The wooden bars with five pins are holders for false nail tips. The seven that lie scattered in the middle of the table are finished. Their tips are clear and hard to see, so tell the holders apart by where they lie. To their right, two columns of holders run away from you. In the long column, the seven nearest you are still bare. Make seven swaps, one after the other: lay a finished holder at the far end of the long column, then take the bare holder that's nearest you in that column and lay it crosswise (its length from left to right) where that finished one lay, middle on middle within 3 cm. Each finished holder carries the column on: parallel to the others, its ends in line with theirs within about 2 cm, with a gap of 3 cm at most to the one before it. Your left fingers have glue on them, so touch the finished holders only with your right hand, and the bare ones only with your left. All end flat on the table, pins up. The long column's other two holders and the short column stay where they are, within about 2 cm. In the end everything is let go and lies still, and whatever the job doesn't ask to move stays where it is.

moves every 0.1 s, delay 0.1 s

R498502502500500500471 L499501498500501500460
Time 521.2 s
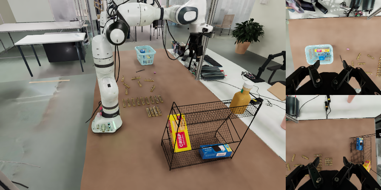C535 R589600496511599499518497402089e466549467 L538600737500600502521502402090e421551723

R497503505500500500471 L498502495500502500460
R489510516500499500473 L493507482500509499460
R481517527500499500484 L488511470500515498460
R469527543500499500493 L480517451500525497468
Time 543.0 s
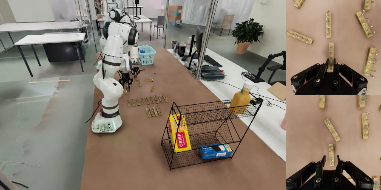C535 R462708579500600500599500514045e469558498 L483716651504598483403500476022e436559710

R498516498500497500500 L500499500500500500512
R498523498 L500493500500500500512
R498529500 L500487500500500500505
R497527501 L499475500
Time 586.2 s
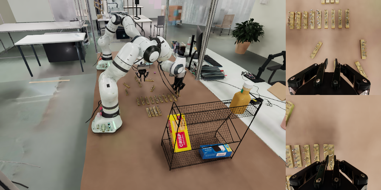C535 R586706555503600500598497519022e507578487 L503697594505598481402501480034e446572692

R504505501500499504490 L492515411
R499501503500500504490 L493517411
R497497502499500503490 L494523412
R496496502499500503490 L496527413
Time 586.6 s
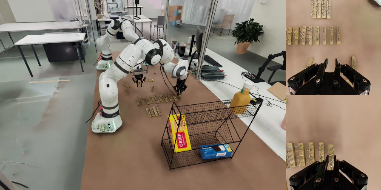C535 R590709554502600500598497519022e510582486 L495696566504598481402500481034e446582677

R495496501499500503490 L500532425
R495497501499500503490 L504536436
R496497501 L510535458
R497498502 L516531475
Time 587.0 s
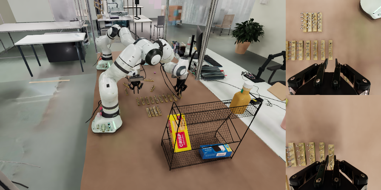C535 R589709554501600499598499519022e510582486 L488700543503598481402500482034e443598662

R498499501 L519525490502498500500
L520518499
L519514504
L516513506
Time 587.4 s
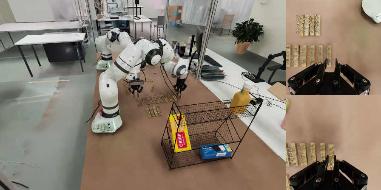C535 R589708554500600499598500519022e510582487 L489704537503598481402500481034e442607657

L513513507
L511511504
L508506501
L506501499
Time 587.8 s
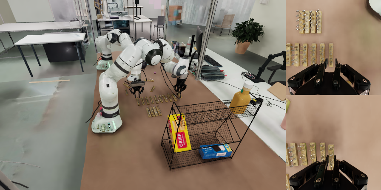C535 R589708554500600499598500519022e510582486 L492708539504599484402500480034e442610656

L502497498
L499496498
L498496499
L498498500
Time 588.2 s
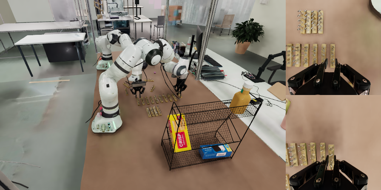C535 R589708554500600500598500519022e510582486 L493708539504599483402500479034e443612656

L499500502
L499500502
L499500502
L499500502
L499500502
L499500502
L499500502
L499500502
hold
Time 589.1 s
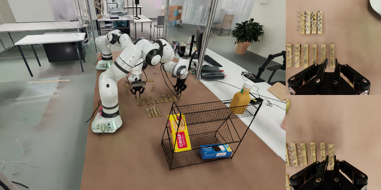C535 R589708554500600500598500519022e510582486 L493707539504599483402500480034e443612656

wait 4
R501508501
R502515502
R502521502
R504525503
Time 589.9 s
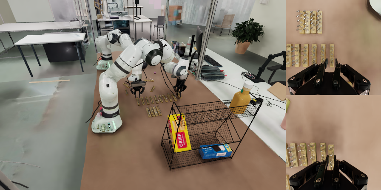C535 R588709554499600499598501519022e510582486 L493707539503599483402500480034e443611656

R506521504 L501508500
R507516503 L500517500
R508509503 L501523499
R508504502 L502527497
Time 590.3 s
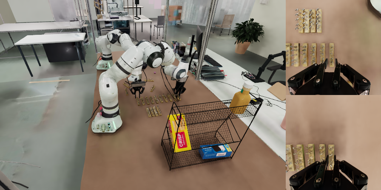C535 R587716554497600500598503519022e513586487 L492709540503599484402500481034e443611656

R508501502499500497490 L503525496
R508500502499500497490 L504522495
R508500501499499497490 L505515494
R507501501499499497490 L505510494
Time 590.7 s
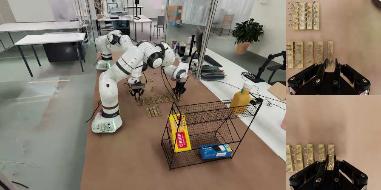C535 R588716554497600501598503519022e513586487 L491714541502599485402499481034e443613656

R506502501 L506507493
R504502501 L506506493
R502501501500500499514 L506506493
R501499500500501499513 L506506493
